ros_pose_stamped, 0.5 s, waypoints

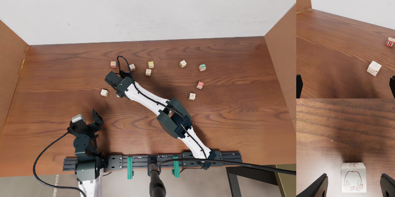R 381 122 53, 38 4 -92, 4 -100 -3, 54. L 218 310 157, 91 33 -24, 36 -92 13, 94. Camera 44 15 864, 33 -1 -94, -4 -100 -1
right_pose: {position: {x: 0.3815, y: 0.1223, z: 0.0528}, orientation: {x: -0.981, y: -0.015, z: -0.193, w: 0.020}}
right_gripper: {position: 0.0540}
left_pose: {position: {x: 0.2179, y: 0.3102, z: 0.1569}, orientation: {x: -0.766, y: -0.184, z: -0.612, w: 0.065}}
left_gripper: {position: 0.0943}

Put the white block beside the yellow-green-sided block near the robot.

right_pose: {position: {x: 0.3808, y: 0.1207, z: 0.0250}, orientation: {x: -0.984, y: -0.027, z: -0.178, w: 0.006}}
right_gripper: {position: 0.0538}
left_pose: {position: {x: 0.2179, y: 0.3102, z: 0.1570}, orientation: {x: -0.766, y: -0.184, z: -0.613, w: 0.065}}
